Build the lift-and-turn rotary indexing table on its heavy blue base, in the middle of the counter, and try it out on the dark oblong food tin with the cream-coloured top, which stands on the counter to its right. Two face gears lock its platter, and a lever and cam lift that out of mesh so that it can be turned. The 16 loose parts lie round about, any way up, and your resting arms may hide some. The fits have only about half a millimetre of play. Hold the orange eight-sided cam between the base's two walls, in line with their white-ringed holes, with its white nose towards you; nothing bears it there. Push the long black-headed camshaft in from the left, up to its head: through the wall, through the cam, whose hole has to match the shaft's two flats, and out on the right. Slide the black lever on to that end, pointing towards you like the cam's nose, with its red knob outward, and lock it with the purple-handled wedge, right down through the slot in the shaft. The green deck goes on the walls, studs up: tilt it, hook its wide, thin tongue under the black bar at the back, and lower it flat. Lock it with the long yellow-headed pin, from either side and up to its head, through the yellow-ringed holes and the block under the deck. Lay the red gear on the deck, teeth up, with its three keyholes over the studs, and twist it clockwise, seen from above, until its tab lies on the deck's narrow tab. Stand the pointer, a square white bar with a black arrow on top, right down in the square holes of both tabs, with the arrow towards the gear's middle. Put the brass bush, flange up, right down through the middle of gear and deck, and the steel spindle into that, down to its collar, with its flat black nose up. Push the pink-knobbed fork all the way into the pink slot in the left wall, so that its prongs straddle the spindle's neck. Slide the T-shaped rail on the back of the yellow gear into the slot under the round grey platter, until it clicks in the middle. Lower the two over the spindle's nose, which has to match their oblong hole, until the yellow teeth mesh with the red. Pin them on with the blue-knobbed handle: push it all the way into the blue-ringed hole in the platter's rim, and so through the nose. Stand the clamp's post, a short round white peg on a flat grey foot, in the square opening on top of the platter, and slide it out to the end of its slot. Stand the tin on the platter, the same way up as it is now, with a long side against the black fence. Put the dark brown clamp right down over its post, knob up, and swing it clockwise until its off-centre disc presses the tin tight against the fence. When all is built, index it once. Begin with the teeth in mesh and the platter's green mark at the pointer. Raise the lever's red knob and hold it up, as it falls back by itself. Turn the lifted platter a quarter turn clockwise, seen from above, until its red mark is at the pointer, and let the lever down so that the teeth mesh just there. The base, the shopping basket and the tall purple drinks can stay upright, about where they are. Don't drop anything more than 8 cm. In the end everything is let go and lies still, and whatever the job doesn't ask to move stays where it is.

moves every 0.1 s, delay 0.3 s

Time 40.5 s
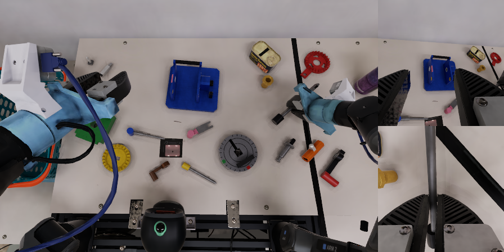C573 R581663316486589544565542437009 L463594303535555575592467481052

R493489503503486492491 L542496522503501488500
R495490504503489493491 L533495517502501491500
R493488504503487492491 L520494510502501494500
R491486504504484490491 L509493504502500497500
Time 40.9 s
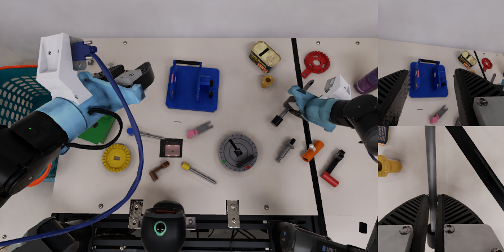C573 R578661316486589543575538446009 L473596309539553575590460481052

R488485504505480488491 L505493502502501498500
R487484504505478487491 L505494502
R487484504505478487491 L505494502
R488484504505478487491 L504496501
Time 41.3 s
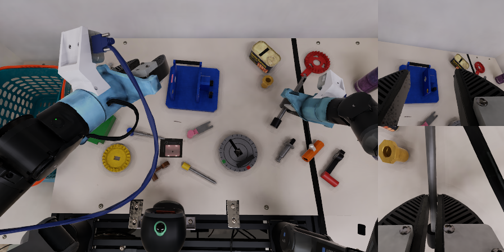C573 R575659316486590542585532459009 L478597312542550576588455481052

R488484505505478487491 L503498500
R488484505505478487491
R487484505506478487491
R487484505506478487491
